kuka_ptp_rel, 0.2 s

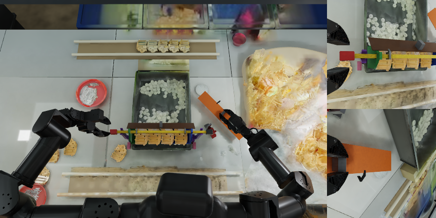R joints -17 -54 44 -82 -27 3 8, 529 -305 82, 73 36 -58, 62 -72 32, 26. L joints -75 89 -80 -113 29 16 -68, 376 329 302, 2 -48 -88, -100 -1 -2, 42. Camera 74 59 1389, 35 0 -94, 0 -100 0

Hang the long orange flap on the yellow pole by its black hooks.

R: PTP_REL {A1 0.75, A2 -6.61, A3 -2.38, A4 -11.29, A5 -4.90, A6 6.48, A7 -1.85}
R: GRIP(0.0)
L: GRIP(42.2)
